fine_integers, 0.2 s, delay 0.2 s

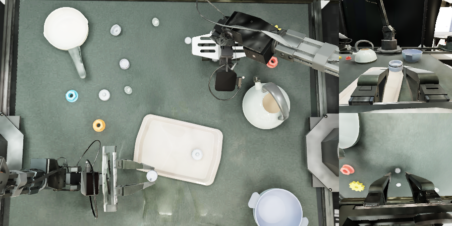R 258 -135 27, 0 0 -100, 0 100 0, 39. L -55 40 96, 1 -100 8, -100 -1 0, 25. Camera 7 17 856, 11 -3 -99, 0 -100 3
25787,-13513,2659,3,-31403,64,3929,-5503,4031,9564,11532,-11480,12514,2451

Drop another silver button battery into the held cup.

25761,-13535,1010,-30,-31412,76,3888,-5507,4030,9565,11556,-11468,12536,1526
